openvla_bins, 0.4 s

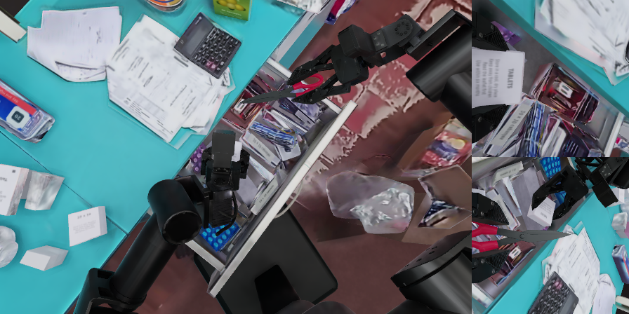R 141 -157 717, -71 27 65, -25 -96 12, 37. L -24 -15 833, 4 -42 91, 100 8 -1, 73. Camera 753, 1 -13 -99

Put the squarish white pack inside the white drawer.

128 128 128 128 128 128 0 127 129 129 128 128 128 207
